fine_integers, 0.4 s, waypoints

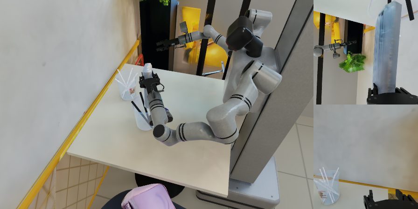R 510 -326 199, 92 26 -30, 27 -96 -1, 64. L 420 176 361, 47 -88 5, 88 46 -7, 37. Camera 166 910 963, 20 -67 -71, -96 -28 0
51050,-32556,19853,-23810,-3202,-17414,6420,42011,17641,36078,7725,13947,-9164,3716

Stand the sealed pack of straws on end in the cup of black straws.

51050,-32556,19853,-23810,-3201,-17414,6420,42603,17543,27143,7569,13962,-9031,1997
